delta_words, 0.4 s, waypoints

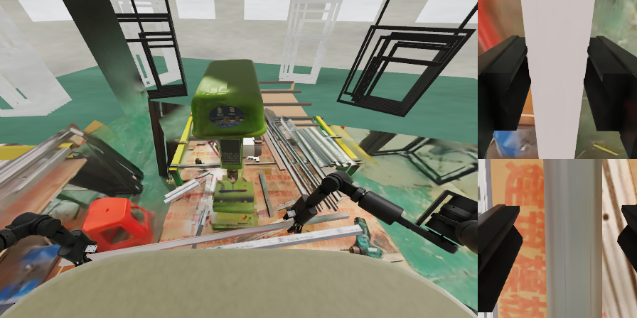R 252 793 337, -26 97 -3, -12 0 99, 54. L -718 874 210, -19 98 -3, 14 0 -99, 28. Base. Camera 869, 0 70 72, 100 0 0

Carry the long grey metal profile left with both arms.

R down 2 tipaway 0 close 42 L right 0 close 28 B500500500
